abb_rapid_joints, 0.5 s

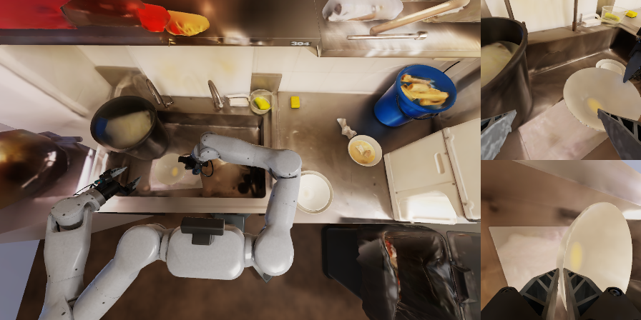R joints -3 -75 -8 -90 2 -24 46, 313 185 239, -21 59 -78, -4 79 61, 3. L joints -2 54 6 -127 -62 23 -46, 254 393 332, 74 -33 -58, -41 -91 0, 83. Camera 89 -96 1140, 30 2 -95, 6 -100 0
T_ROB_R: MoveAbsJ [-3.4,-75.2,-8.1,-90.4,1.7,-24.3,45.8], vmax, fine, tool0;
T_ROB_R: g_MoveTo 3.3;
T_ROB_L: MoveAbsJ [-1.7,53.8,5.7,-127.5,-61.6,23.4,-45.6], vmax, fine, tool0;
T_ROB_L: g_MoveTo 82.6;

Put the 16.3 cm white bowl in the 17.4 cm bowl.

T_ROB_R: MoveAbsJ [-1.7,-73.0,-7.0,-92.9,3.5,-24.1,47.1], vmax, fine, tool0;
T_ROB_R: g_MoveTo 0.0;
